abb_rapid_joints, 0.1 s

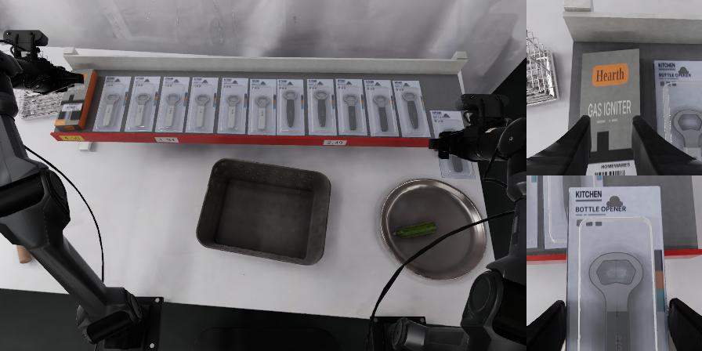R joints -20 93 -79 11 56 -23, 389 -377 211, 45 2 -89, 3 -100 0, 67. L joints 28 122 -120 -18 64 30, 498 510 213, 55 1 -84, 4 -100 1, 27. Camera 1 -5 881, 40 4 -92, 7 -100 -1
T_ROB_R: MoveAbsJ [-19.6,92.9,-78.9,10.7,56.2,-22.5], vmax, fine, tool0;
T_ROB_R: g_MoveTo 67.2;
T_ROB_L: MoveAbsJ [27.6,122.1,-119.7,-18.5,63.8,30.3], vmax, fine, tool0;
T_ROB_L: g_MoveTo 26.7;

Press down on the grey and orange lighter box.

T_ROB_R: MoveAbsJ [-22.3,97.7,-83.2,12.4,56.2,-26.3], vmax, fine, tool0;
T_ROB_R: g_MoveTo 61.1;
T_ROB_L: g_MoveTo 26.5;
